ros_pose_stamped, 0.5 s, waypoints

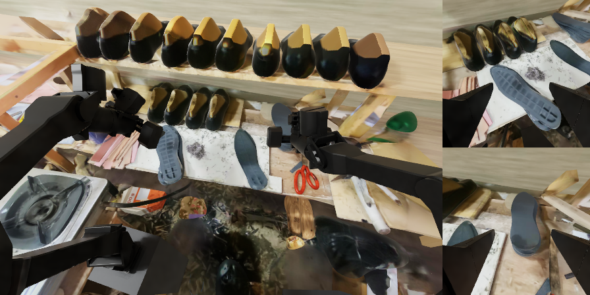R 475 -78 107, 81 20 -56, 25 -97 1, 86. L 316 339 184, 63 -21 -74, -31 -95 0, 86. Camera 3 36 591, 58 16 -80, 26 -97 -1
right_pose: {position: {x: 0.4754, y: -0.0782, z: 0.1067}, orientation: {x: -0.875, y: -0.111, z: -0.468, w: 0.056}}
right_gripper: {position: 0.0855}
left_pose: {position: {x: 0.3165, y: 0.3391, z: 0.1844}, orientation: {x: 0.923, y: -0.146, z: 0.353, w: 0.058}}
left_gripper: {position: 0.0858}

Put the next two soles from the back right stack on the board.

right_pose: {position: {x: 0.4856, y: -0.0844, z: 0.1059}, orientation: {x: -0.880, y: -0.104, z: -0.461, w: 0.056}}
right_gripper: {position: 0.0860}
left_pose: {position: {x: 0.3164, y: 0.3390, z: 0.1845}, orientation: {x: 0.923, y: -0.146, z: 0.353, w: 0.058}}
left_gripper: {position: 0.0857}
